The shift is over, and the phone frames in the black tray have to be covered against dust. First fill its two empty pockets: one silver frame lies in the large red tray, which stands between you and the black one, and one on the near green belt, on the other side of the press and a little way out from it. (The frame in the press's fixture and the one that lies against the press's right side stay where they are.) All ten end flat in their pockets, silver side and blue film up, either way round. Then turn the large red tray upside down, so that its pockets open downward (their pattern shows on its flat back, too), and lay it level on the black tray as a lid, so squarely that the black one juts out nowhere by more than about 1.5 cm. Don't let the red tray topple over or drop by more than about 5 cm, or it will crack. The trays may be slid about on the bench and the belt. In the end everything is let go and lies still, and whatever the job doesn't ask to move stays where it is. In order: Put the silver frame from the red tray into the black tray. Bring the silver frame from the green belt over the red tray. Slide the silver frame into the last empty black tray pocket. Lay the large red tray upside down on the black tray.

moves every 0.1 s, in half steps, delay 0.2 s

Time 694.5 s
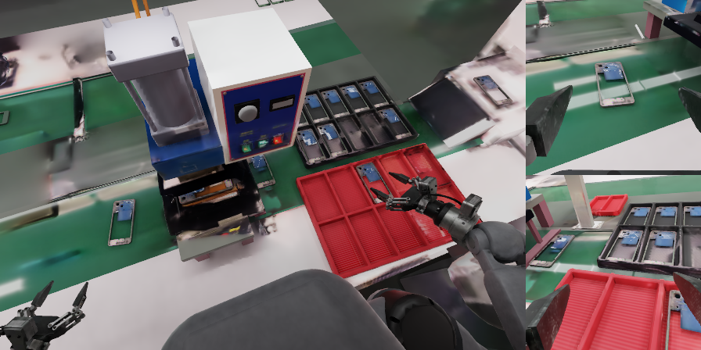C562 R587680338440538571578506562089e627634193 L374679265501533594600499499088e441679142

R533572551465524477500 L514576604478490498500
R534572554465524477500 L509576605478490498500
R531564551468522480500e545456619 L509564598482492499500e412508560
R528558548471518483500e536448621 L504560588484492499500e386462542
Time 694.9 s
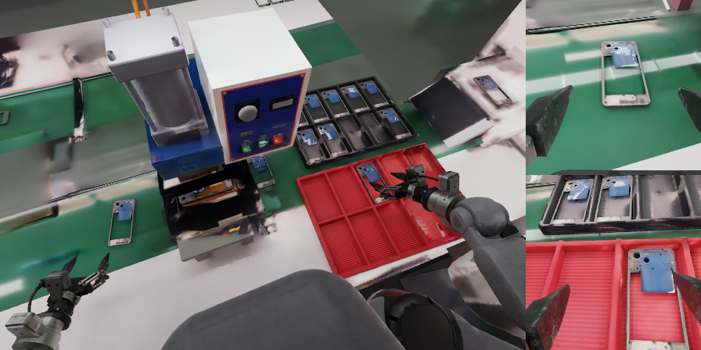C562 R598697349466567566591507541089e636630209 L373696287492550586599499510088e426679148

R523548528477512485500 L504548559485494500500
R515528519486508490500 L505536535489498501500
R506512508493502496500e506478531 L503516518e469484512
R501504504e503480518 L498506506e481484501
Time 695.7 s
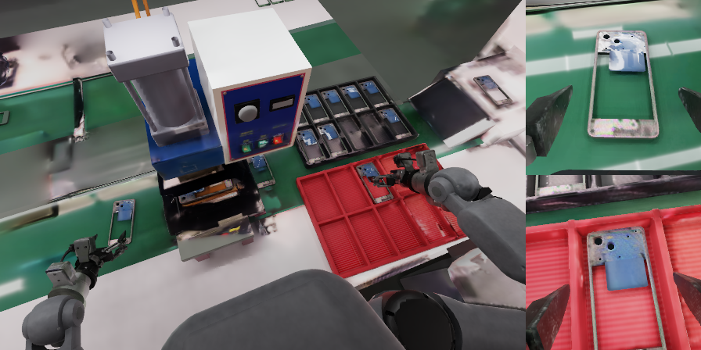C562 R604708357482582554596503528089e643622232 L374707303487560579599501516088e406675158

hold
R501512504 L499508502
R500522506 L501516504
R497546510 L499532510e473474500
R496560513500498500500e503476547 L497546516e463466504
R496556505e502478542 L497556510
R502548494 L500552508
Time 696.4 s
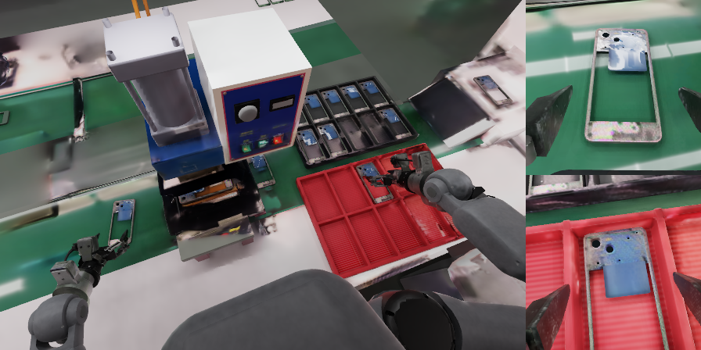C562 R603714360481581556596503528089e643621235 L374711305487559580599501516088e404673158

R501528496 L498532506e477478506
R501518496 L499524502e472470502
R502508499 L499518498
R502504499 L501514498
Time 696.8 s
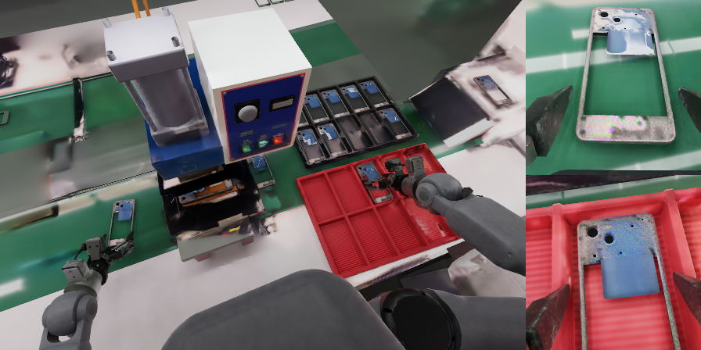C562 R603721360481582555596503529089e643619241 L374719307487559580599501516088e399669159

R500500500500500500475 L498504499500500500475e483478501
R498500499500500500475 L498500499500500500475e477472502
R498500499500500500481 L499502498498500499481
R498502499500500500488 L502504499498500499488
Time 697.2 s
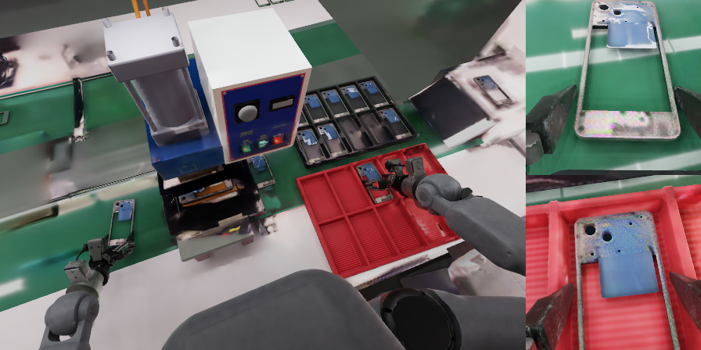C562 R603722360481582555596503529080e643619241 L374721307487559580599500516080e397666159

R498502499500500500488 L501504498498500499488
R498500499498500499488 L501504498500500500488
L502504499
hold
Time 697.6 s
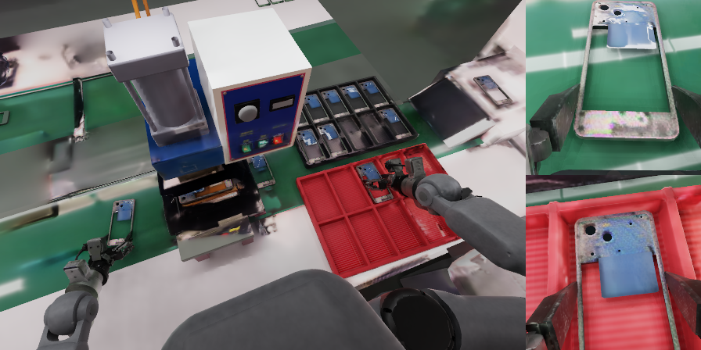C562 R603722360482582555596503528076e643619241 L374721307487559579599501516076e395664160

hold
hold
R500488500 L501486498
R500474500 L501470498
R503446511 L508444486500508500490e480446482
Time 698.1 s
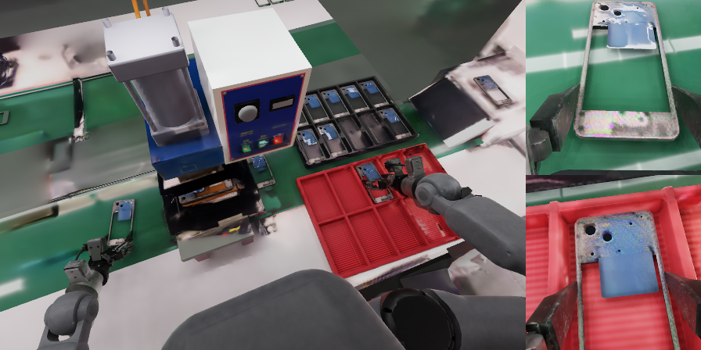C562 R603722360482582554596503529076e643619241 L374721306487560579599500516076e395663159

R507424521 L515424475502514501490e482426468
R513438562 L532442432503532503490
R520464597 L549466395503546503490
R527486622 L546488370499546502490
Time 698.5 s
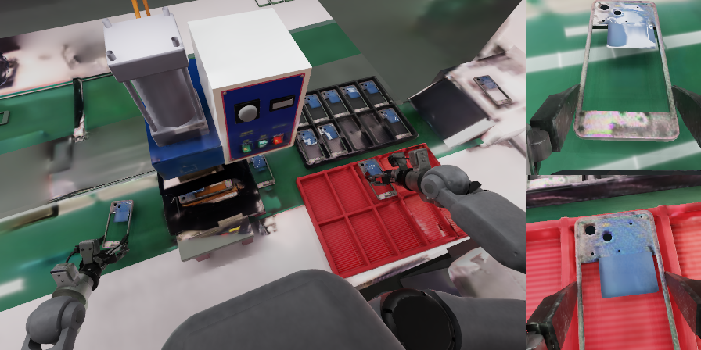C562 R603713361482583553596503529076e643619241 L377712301495560580600500507076e394654154

R531494632 L543484371499548502490
R534498635 L542486370499548502490
R535498637 L539488372501548502490
R536498635 L543488373501548502490
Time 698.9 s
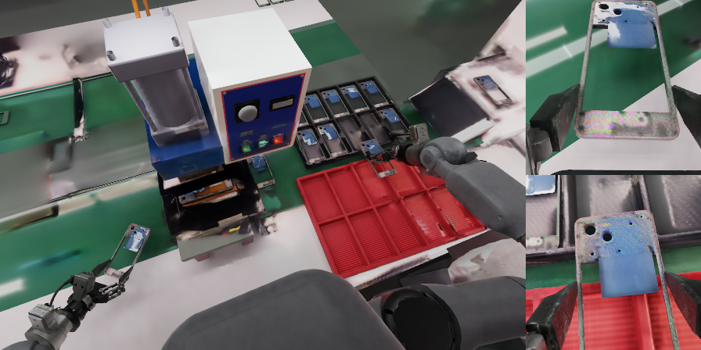C562 R607711384481583553596503529076e641620259 L388708277524560576596500471076e405645140

R536500635 L543488373499548502490
R535502623 L540488383501546502490
R534504612502500499490 L538492390502542501490
R528502577 L526494424500530500490
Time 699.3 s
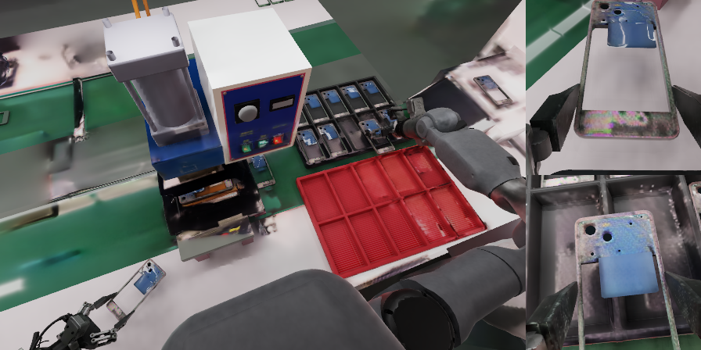C562 R612711409480582553595504530076e634621281 L399706252549560563579500438076e412639133

R523502548 L513494454499518502490e490452497
R516500523 L505494483501508502490e487456501
R507498510e492490512 L500500492
R505498504e497488503
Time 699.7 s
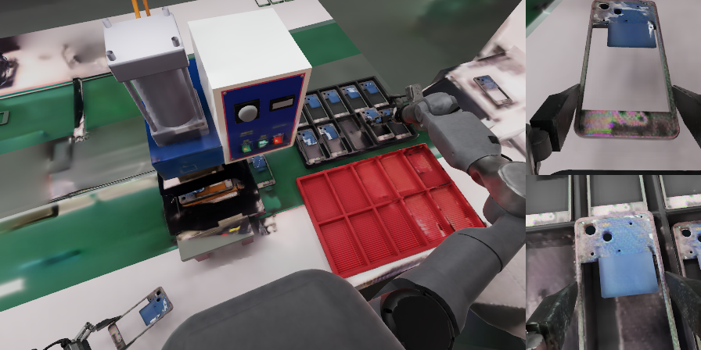C562 R615712422480582554595503530076e627622294 L404705239560560553566500425076e413634132

R505496504 L499496504
R505496504 L499496504
R503496503 L499496504
R504496501 L499496504
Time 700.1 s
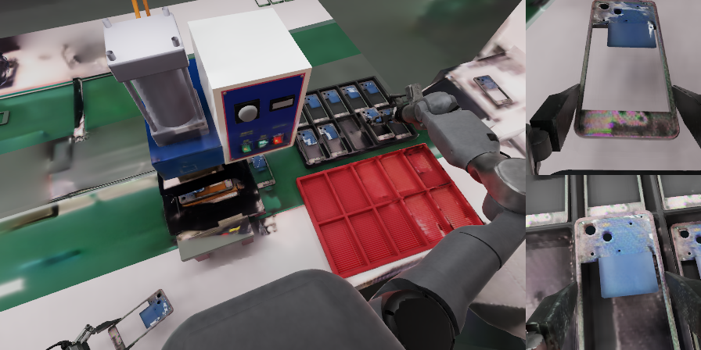C562 R616712423481582554595503530076e626621295 L404706237560560552566499425076e412632132

hold
hold
hold
hold
